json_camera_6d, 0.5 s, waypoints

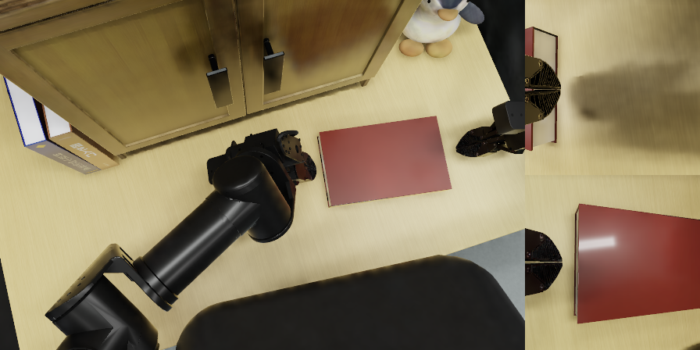R 416 -55 941, -43 23 87, -15 -97 19, 0. L 95 -10 941, 42 11 90, -15 -97 18, 0. Camera 969, 0 -18 -98
{"right": {"position": [0.416, -0.055, 0.941], "rotation": [-0.888, 0.046, -0.457, -0.147, -0.971, 0.187], "gripper": 0.000}, "left": {"position": [0.095, -0.010, 0.941], "rotation": [-0.894, 0.211, 0.395, -0.148, -0.972, 0.185], "gripper": 0.000}}

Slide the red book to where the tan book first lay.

{"right": {"position": [0.398, -0.049, 0.968], "rotation": [-0.888, 0.044, -0.459, -0.144, -0.972, 0.185], "gripper": 0.000}, "left": {"position": [0.111, -0.009, 0.960], "rotation": [-0.898, 0.204, 0.389, -0.142, -0.973, 0.183], "gripper": 0.000}}
